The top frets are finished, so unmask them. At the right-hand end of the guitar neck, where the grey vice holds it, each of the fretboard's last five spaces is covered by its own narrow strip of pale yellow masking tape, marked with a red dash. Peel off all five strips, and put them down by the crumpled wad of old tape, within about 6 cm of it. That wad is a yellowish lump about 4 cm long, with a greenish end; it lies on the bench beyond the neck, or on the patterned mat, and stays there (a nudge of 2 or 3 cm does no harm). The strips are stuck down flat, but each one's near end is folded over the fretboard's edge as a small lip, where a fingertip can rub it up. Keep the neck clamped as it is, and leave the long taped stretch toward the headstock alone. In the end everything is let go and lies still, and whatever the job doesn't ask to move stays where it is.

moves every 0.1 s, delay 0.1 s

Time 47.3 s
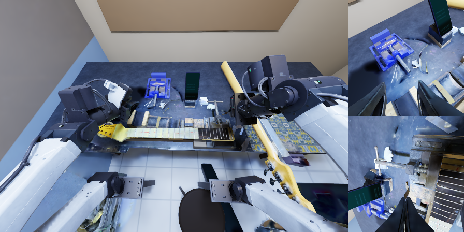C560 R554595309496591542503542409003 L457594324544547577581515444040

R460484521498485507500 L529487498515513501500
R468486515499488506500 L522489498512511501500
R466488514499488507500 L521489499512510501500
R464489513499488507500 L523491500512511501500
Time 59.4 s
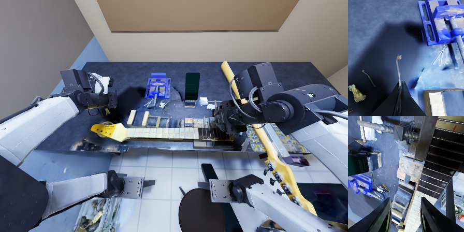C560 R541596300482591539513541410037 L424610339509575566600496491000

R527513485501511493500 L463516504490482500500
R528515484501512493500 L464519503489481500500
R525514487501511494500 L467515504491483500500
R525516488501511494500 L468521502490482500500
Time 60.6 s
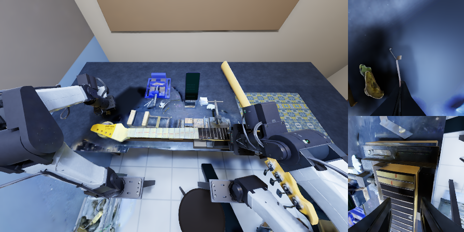C560 R556612288500591540496540409037 L407634342492592539594494533000

R505507504502500498500 L487507500492487502500
R504507503 L489507499492488502500
R504505504502499498500 L491506497493489502500
R504505503 L492506496494492502500
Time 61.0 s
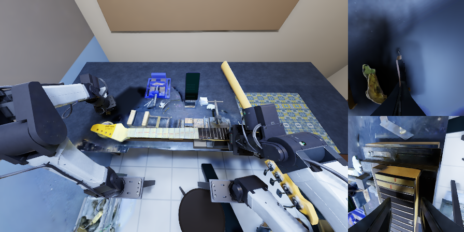C560 R557614289500591541496541409037 L405637342489594533590496542000

R504504503 L492506497496494502500
R503503503 L492506498497496502500
R503502503 L492503499498497503500
R503501503 L492501500498497503500
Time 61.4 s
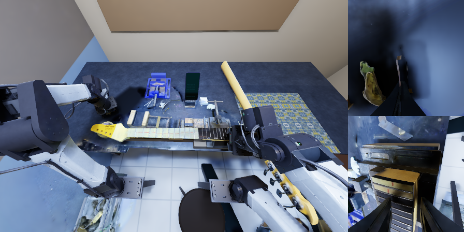C560 R557615289500591542496542409037 L405639341488595530589497546000

R503500503 L492500500498497503500
R503500502 L492500499498497503500
R503501501 L492499500498497503500
R502501501 L492498500499497503500
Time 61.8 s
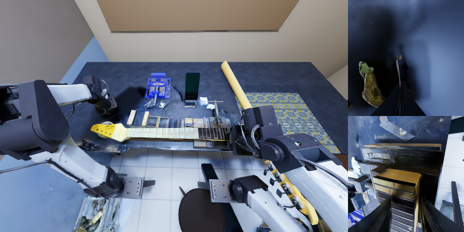C560 R557615289500591542497542409037 L405640341488595530589497546000

L493498500499498503500
L495498499
L498499499
hold
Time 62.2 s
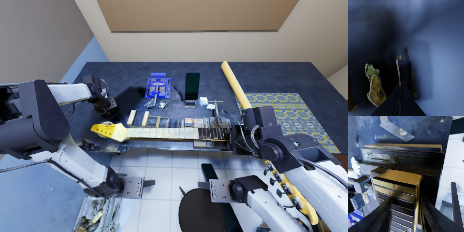C560 R557616289501591542498542409037 L403640341485595529588499547000

hold
hold
hold
hold
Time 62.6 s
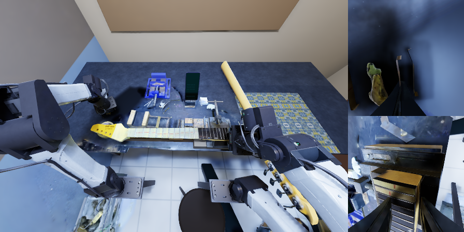C560 R558616290501591543498543410037 L403640341484595528588500548000

hold
R500499506 L500499501500500499514
R500499513 L500499501500500499512
R500497513 L500497501500500499507
R500494511 L502495500
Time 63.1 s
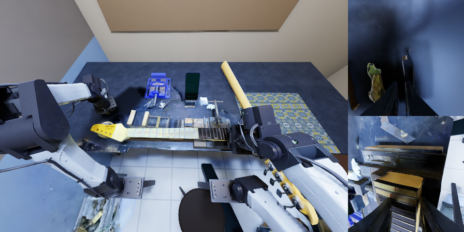C560 R558617290502591541497541409037 L403639341484595528588500548013

R499488509503500501500 L503491499
R499485508503500501500 L503486500
R498482507503500501500 L503478500504505500500
R498479507503500501500 L504471501508509501500
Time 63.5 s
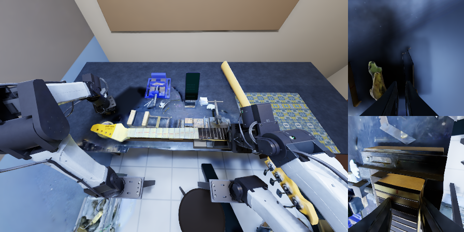C560 R558616291502592540497540408037 L403638341485595527588500548012

R499479507503500501500 L507462500511513502506
R499479506503500501500 L510457499513516502506
R500481506503500501500 L511457499514517502506
R500483505503500501500 L512460498514518502500
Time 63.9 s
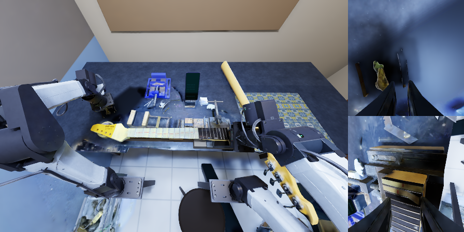C560 R558613291502591541497541409037 L404629341486592536592499539018

R501491502 L514463497514518502505
R502498499 L516463497514518502500
R502502498500499501495 L518463497514518502500
R501507497500499501495 L520463497514518502500
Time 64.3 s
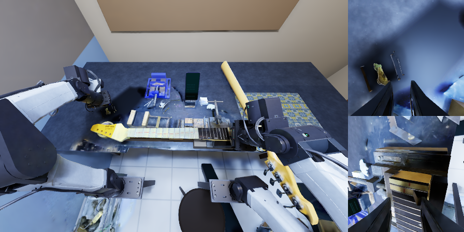C560 R559611292503591542496542409036 L408618340491588548597497524023

R498507496500498501490 L522465496515518502505
R497504496500498501490 L525467495515519502505
R496501497501499502490 L528469494515519502506
R497501497500499502490 L530470495515520502500
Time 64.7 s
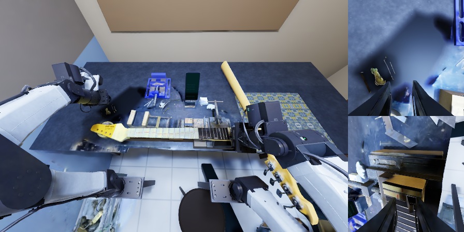C560 R560613291503591542497542409023 L413609338497582558599497510028

R497501497500499502490 L532471494515519502505
R497501498500499501491 L535473494515520502500
R496501498500499501493 L538475494516520502505
R497501499499499501495 L538476493516520502500
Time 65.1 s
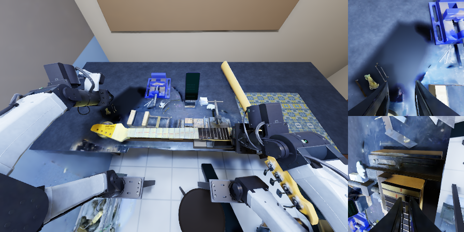C560 R560613290503590542497543410008 L421602336505575566600498494034

R497499500499499501495 L538478493516520502505
R497497501 L538479492517520502500
R497491503 L539481492517520502500
R497486506 L540482491517519502500
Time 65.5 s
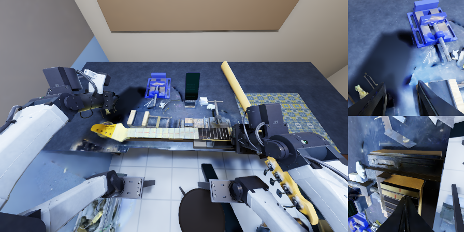C560 R560614290503591542497542410003 L431598332515568572598501478040

R497480511 L540482492517519502500
R497475516502499502505 L539482492517519502500
R498470522503499502500 L538483492518519502500
R497469527504499502500 L539484492518519502500
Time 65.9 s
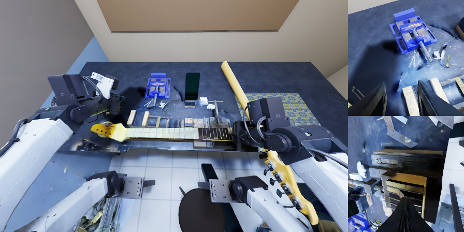C560 R560610292504591540497541409003 L441596329526560576593505464040

R496466530502499502500 L540484492518519502500
R496465530501498502500 L540483493518519502500
R488466531500493505500 L538483494518518502500
R482470529499488507500 L536484494518517502500
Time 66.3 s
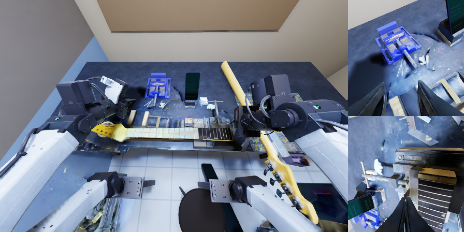C560 R560601302503591542497542409003 L452594326538552577586512450040

R481479520498487507500 L528485495515514501500
R474484518498486507500 L525485496515513501500
R467486516498486507500 L524485497514512501500
R461484520498486508500 L527487496514513501500
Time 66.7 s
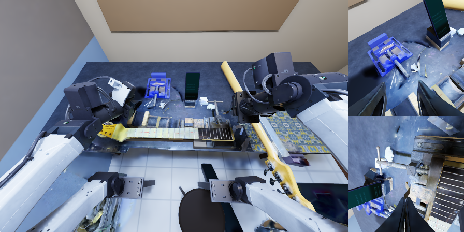C560 R555594310494591541505541409003 L460593325546546576579518442040

R467487516499489507500 L522488496513511500500
R467489515499489507500 L521489497513511500500
R464491514498488507500 L522490497513511500500
R456489518498486507500 L527490497513513500500
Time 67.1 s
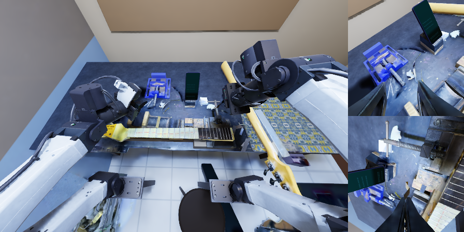C560 R545591316484591539513541410003 L466592325552541575574522437040

R465491514499489506500 L522491497511511500500
R465492512499489506500 L521493499511511500500
R463492512499489507500 L522493499511511501500
R455490516499487508500 L526495499512512501500
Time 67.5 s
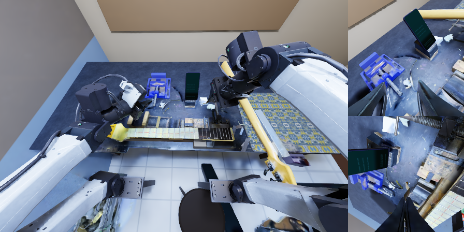C560 R534590321476590535521540411003 L472591325557537573569527433040

R464493513499489506500 L521495498511511500500
R464494512498489506500 L520494500511511500500
R461493512499488507500 L520493501512511500500
R454492514499486508500 L523493502513513500500
